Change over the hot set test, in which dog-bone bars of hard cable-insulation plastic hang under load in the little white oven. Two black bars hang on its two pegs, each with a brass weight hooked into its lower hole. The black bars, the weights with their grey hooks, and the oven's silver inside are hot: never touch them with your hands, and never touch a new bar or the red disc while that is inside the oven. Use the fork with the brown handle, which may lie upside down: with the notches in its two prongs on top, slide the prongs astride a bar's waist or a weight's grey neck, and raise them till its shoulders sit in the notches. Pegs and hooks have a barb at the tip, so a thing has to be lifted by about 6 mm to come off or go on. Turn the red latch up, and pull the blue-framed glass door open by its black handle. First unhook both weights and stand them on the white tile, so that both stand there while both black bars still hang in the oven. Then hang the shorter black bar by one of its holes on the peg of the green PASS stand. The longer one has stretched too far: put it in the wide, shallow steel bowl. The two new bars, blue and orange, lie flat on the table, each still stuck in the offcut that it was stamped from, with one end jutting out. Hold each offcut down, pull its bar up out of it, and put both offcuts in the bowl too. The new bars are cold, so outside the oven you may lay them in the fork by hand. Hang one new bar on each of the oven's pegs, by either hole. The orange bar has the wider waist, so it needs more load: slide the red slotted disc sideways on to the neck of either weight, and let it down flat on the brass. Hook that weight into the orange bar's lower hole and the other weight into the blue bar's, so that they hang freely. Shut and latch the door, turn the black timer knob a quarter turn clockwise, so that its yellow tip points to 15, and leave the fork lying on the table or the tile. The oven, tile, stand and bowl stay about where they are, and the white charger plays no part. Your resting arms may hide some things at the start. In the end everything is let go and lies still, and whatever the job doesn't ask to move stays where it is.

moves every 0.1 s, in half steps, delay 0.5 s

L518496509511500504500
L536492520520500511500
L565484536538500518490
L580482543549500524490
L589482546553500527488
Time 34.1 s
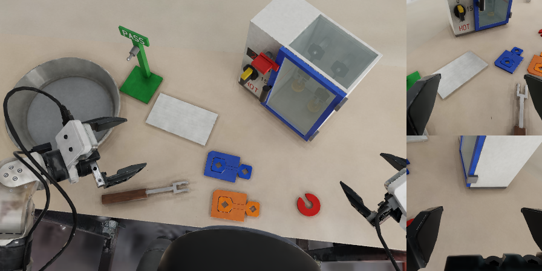C570 R567643287459551576578477558081e574630208 L471636298583535544544508411081e431631233

L589484544556500529493
L586488540556500529490
L581492537556500531493
L577490536556500531489
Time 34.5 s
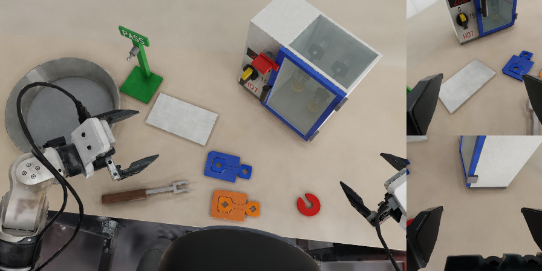C570 R567643287459551576578477558081e574630208 L478634302581533549543524413075e432632237

L575490534556500531492
L569492535556500531489
L563494536556498529493
L559494535558500529489
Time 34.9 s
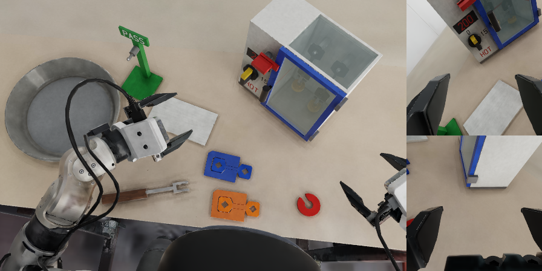C570 R567643287459551576578477558081e574630208 L493631310575528560536558427062e435634246

L556490531560500528492
L549488528558502529489
L545488527555502525493
L532488521544502519493
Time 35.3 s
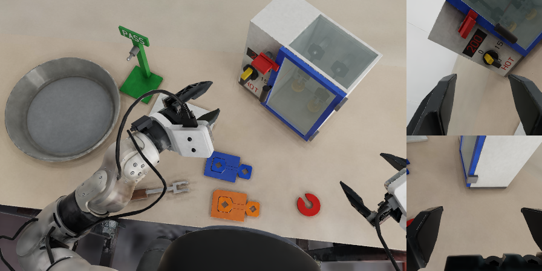C570 R567643287459551576578477558081e574630208 L506628316571520567523584451049e440634257

L525486516535502514500
L514484510524500508500
L509484505514500502500
L506484501508500499500
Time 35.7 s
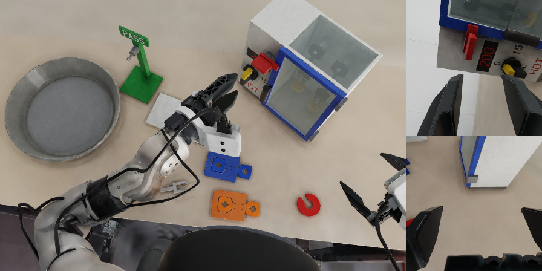C570 R567643287459551576578477558081e574630208 L515628321569509572507598481035e445634263

L504482501506502497500
L504482501506502499500
L504482501506500499500
L502484502
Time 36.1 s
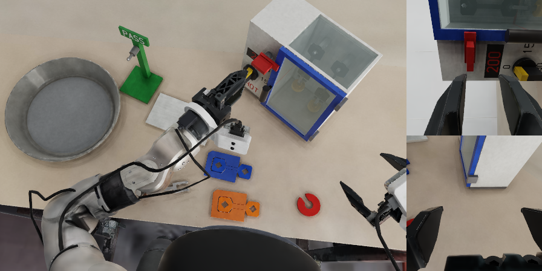C570 R567643287459551576578477558081e574630208 L518628324569504572498600496031e448633266

L500490500
L502494498
hold
hold
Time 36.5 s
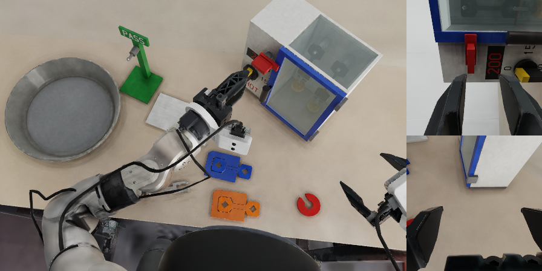C570 R567643287459551576578477558081e574630208 L519628324570503572498600498031e448633266

hold
hold
hold
L512498510
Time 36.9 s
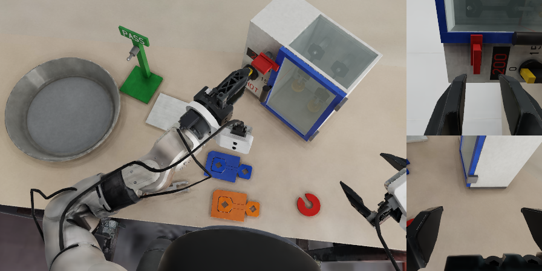C570 R567643287459551576578477558081e574630208 L519627324569502572498600499031e448633266

L519494517
L522498521
L513506514
L512508512498500500492
L510508512498502500492
L512506512
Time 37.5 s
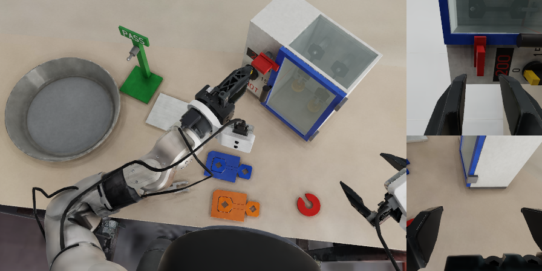C570 R567643287459551576578477558081e574630208 L520625325569500572499600500031e449633267

L512506512
L514506512
L510504510
L505504505
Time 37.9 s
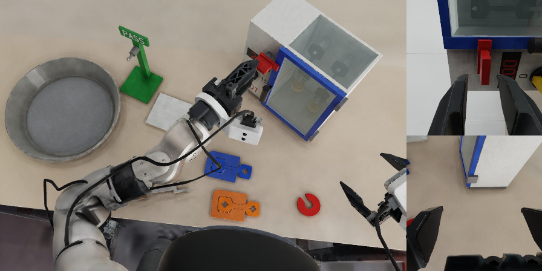C570 R567643287459551576578477558081e574630208 L522625327569501573499600500027e452633269

L502504502
hold
hold
hold
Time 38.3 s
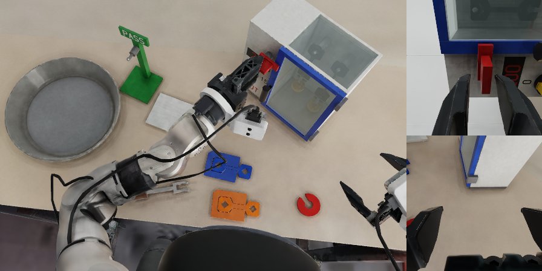C570 R567643287459551576578477558081e574630208 L525625329569500572498600501023e454632271

L500502500498500498495
L500500500500500500495
L500500500500500500492
L500500500500500500492
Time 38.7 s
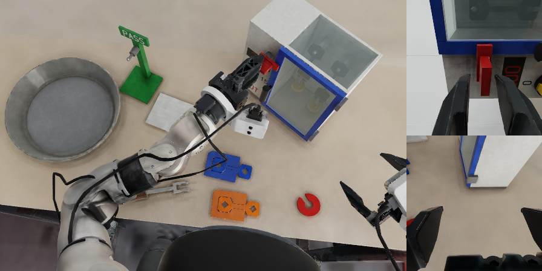C570 R567643287459551576578477558081e574630208 L525625330569501572498600501023e455632271

L500500500500500500493
L500500500500500500494
L500500500500500500495
L500500500500500500495
